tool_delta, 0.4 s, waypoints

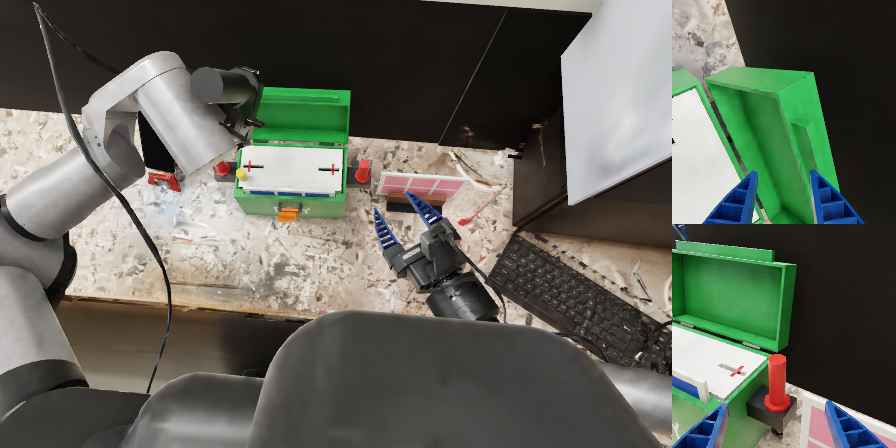R 101 729 224, -47 19 86, 88 0 47, 59. L -138 660 377, 10 85 52, 27 -52 81, 32. Camera 914, 0 97 26, 100 0 0

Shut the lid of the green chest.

R500501497500500500501 L496506499503501494501
